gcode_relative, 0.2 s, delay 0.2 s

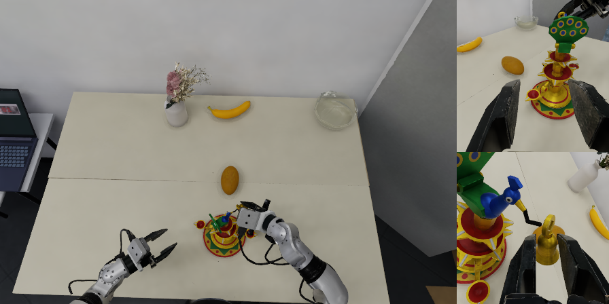R 359 -58 195, 55 66 -51, 81 -29 50, 17. L 261 147 201, 62 -76 -17, -77 -63 0, 43. Camera 72 -42 1107, 46 3 -89, 3 -100 -2

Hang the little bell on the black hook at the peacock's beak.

T1 G91 G1 X-1.5 Y1.5 Z-1.4 A0.4 B-0.3 C0.2 S0.0
T2 G91 G1 X0.0 Y0.0 Z0.0 A0.0 B0.0 C0.0 S43.8
